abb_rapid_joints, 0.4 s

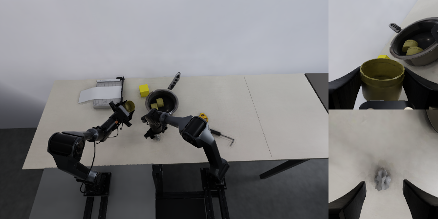R joints 52 119 -79 0 55 15, 254 -15 44, -1 -2 -100, 56 -83 1, 62. L joints -12 91 -24 22 -50 32, 364 139 185, 82 -51 -26, -54 -54 -65, 61. Camera -191 -31 1031, 53 -3 -85, -5 -100 0
T_ROB_R: MoveAbsJ [52.0,119.0,-79.3,-0.4,55.4,15.4], vmax, fine, tool0;
T_ROB_R: g_MoveTo 61.9;
T_ROB_L: MoveAbsJ [-12.4,91.3,-24.0,22.2,-49.7,32.0], vmax, fine, tool0;
T_ROB_L: g_MoveTo 60.9;

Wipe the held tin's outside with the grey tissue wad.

T_ROB_R: MoveAbsJ [52.1,120.4,-78.3,-0.2,53.4,15.9], vmax, fine, tool0;
T_ROB_R: g_MoveTo 62.3;
T_ROB_L: g_MoveTo 20.8;
